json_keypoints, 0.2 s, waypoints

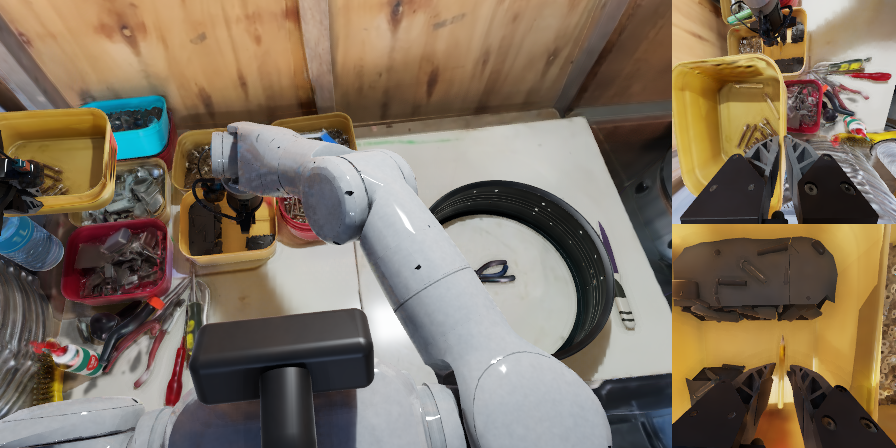R 480 116 15, 6 14 -99, 100 -3 6, 20. L 365 376 324, 30 0 -96, -95 -2 -30, 2. Camera -8 -31 888, 46 -4 -89, -9 -100 0
{"right": {"points": [472.2, 99.2, 133.7, 459.7, 116.7, 13.9, 500.0, 115.6, 16.4]}, "left": {"points": [329.5, 375.7, 438.2, 354.4, 375.3, 320.2, 375.6, 375.8, 326.8]}}

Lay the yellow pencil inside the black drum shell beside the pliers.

{"right": {"points": [471.9, 98.4, 133.4, 469.6, 115.6, 14.2, 489.5, 115.1, 15.4]}, "left": {"points": [329.4, 375.7, 437.9, 355.3, 375.4, 320.3, 374.4, 375.8, 326.2]}}
